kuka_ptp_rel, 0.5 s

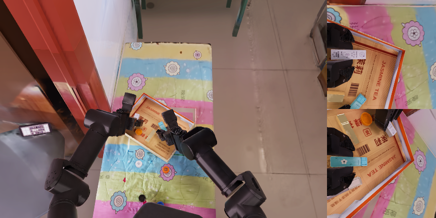R joints -50 -7 54 -60 -49 45 -14, 608 40 24, 56 33 -76, 50 -86 0, 22. L joints -54 22 -45 -58 56 58 12, 639 184 39, 49 -14 -86, -25 -97 1, 22. Camera 42 7 1267, 48 3 -88, 6 -100 0

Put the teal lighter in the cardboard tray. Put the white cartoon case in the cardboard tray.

R: PTP_REL {A1 -1.44, A2 -0.95, A3 3.37, A4 0.29, A5 -4.29, A6 -1.69, A7 -1.30}
R: GRIP(0.0)
L: PTP_REL {A1 0.09, A2 -0.51, A3 -0.72, A4 1.51, A5 -0.65, A6 -1.32, A7 -0.86}
L: GRIP(0.0)
